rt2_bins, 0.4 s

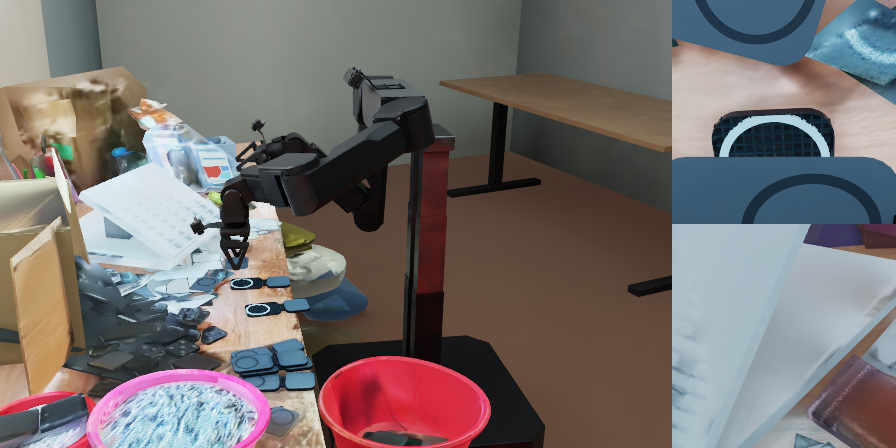R 510 -226 193, 95 0 -31, 0 -100 1, 99. L 532 210 69, -1 2 -100, -7 -100 -2, 76. Base. Camera 534 1957 793, -13 -93 -34, -99 14 0

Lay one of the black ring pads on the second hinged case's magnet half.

0 128 128 128 128 128 128 2 114 127 126 127 129 135 71 128 128 128
